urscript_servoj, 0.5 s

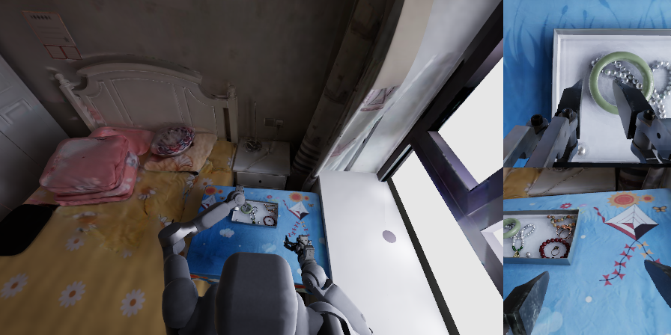R joints -85 40 21 137 61 -31 40, 421 -203 185, 81 14 -57, 15 -99 -3, 88. L joints 0 -63 43 -76 -112 41 -58, 648 119 81, 43 -3 -90, -5 -100 0, 28. Camera -42 10 1292, 64 4 -76, 9 -100 2
servoj([-1.4809, 0.6960, 0.3652, 2.3996, 1.0646, -0.5488, 0.6936]) # right
rq_move(0) # right
servoj([-0.0066, -1.1023, 0.7462, -1.3240, -1.9526, 0.7106, -1.0134]) # left
rq_move(173) # left

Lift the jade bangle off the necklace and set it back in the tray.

servoj([-0.0828, -1.1273, 0.8671, -1.2374, -2.0056, 0.6830, -0.9456]) # left
rq_move(175) # left
